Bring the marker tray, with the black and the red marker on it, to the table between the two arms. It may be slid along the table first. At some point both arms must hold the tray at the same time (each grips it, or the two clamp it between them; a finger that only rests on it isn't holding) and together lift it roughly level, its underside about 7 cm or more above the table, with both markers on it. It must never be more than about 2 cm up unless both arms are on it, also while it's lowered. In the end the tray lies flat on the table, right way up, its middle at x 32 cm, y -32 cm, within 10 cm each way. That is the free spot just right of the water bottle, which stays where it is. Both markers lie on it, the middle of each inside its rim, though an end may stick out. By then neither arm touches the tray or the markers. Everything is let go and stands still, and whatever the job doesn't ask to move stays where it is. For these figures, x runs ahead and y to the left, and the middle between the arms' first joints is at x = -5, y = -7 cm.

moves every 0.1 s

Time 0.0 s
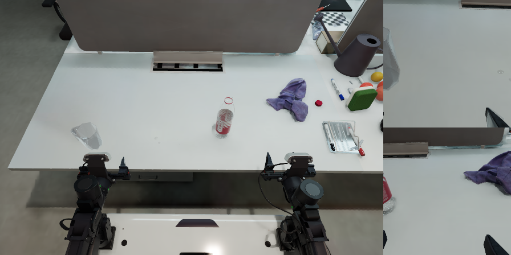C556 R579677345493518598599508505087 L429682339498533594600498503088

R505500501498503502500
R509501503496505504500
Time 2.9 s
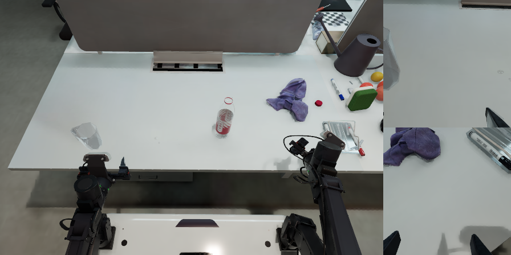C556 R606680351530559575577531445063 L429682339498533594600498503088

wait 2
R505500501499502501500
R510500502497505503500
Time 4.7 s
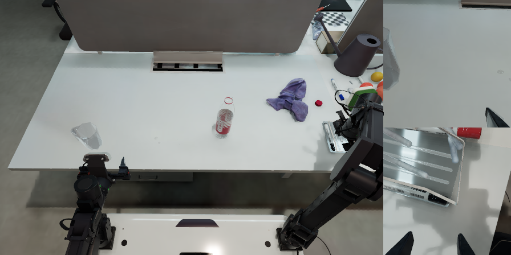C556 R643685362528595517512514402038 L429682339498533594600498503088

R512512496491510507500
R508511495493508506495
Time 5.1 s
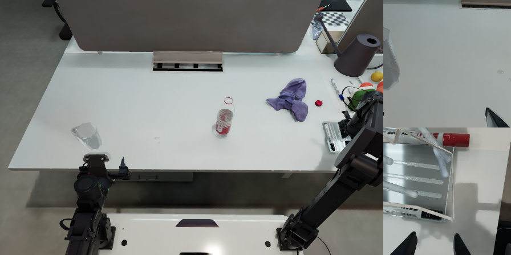C556 R649689363523597507501507400032 L429682339498533594600498503088

R506510496494506505500
R504507497495505505500
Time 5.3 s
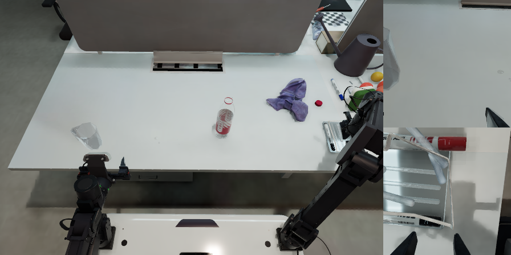C556 R650691363521598504497504400032 L429682339498533594600498503088

R501505496496503503500
R500505494496503503500
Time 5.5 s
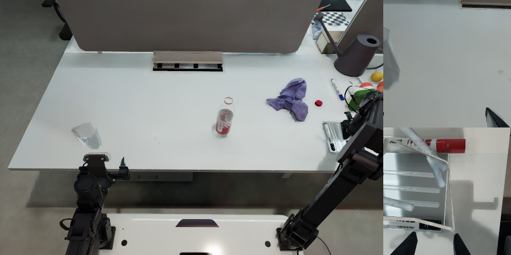C556 R651692363520598502495503400032 L429682339498533594600498503088

R501505495496503503500
R503506496496503503500
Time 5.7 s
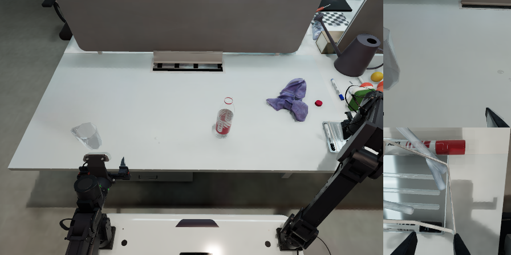C556 R652692364519598500493502400032 L429682339498533594600498503088

R503506495496504504500
R501504495497503503500
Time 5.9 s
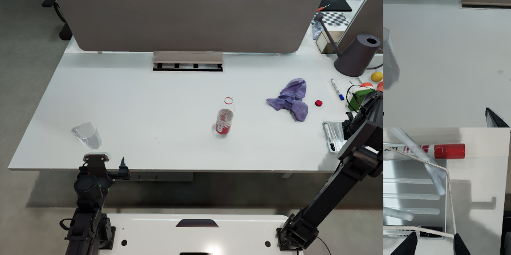C556 R653693364517598499491500400032 L429682339498533594600498503088

R498502494497502502500
R497501495
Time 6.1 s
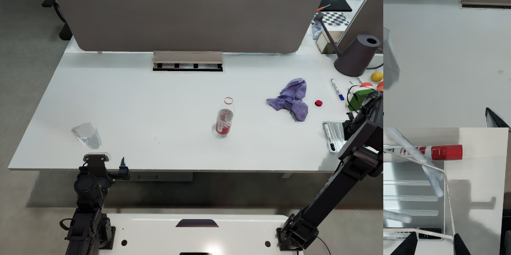C556 R653694363517599498490500400032 L429682339498533594600498503088

R497501496
R497501496
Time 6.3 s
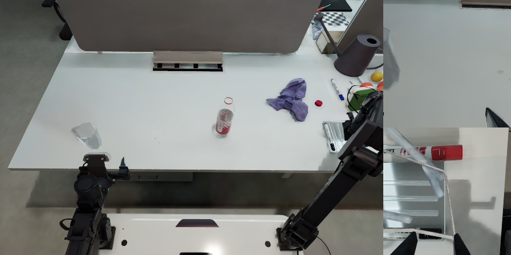C556 R653694364517599498490500400032 L429682339498533594600498503088

R497501495
R497501495
R497501495
R497501495
R497501495
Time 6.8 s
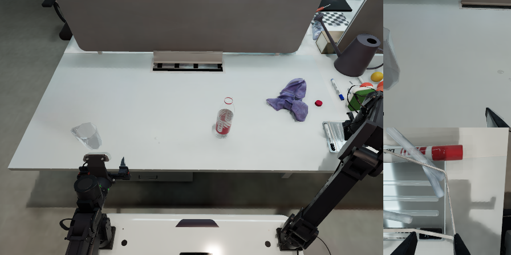C556 R653694363517599498490500400032 L429682339498533594600498503088

R497501495
R497501496
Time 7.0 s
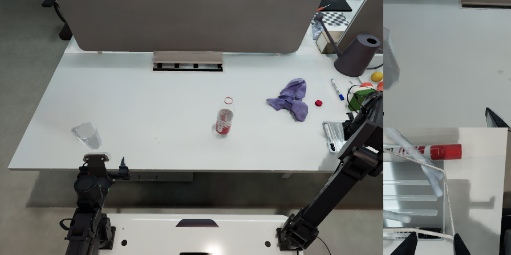C556 R653694363517599498490499400032 L429682339498533594600498503088

R497501496
R498500496
R498500497
R498500497
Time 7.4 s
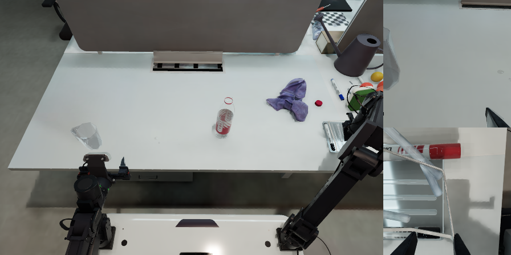C556 R653694363516599497490499400032 L429682339498533594600498503088

R498500497
R498501497
R498501497
R498501497
R498501497
R502506496
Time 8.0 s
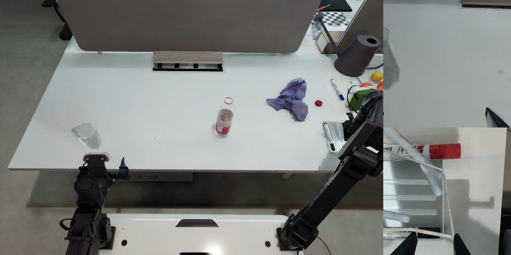C556 R653694363516599497490499401032 L429682339498533594600498503088

R506512495499499501500
R513520495
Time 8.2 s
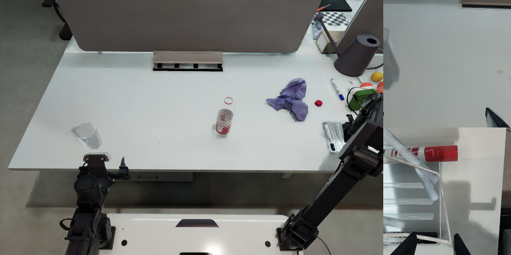C556 R654696362516599496490498401032 L429682339498533594600498503088

R515523495500498500500
R512519497
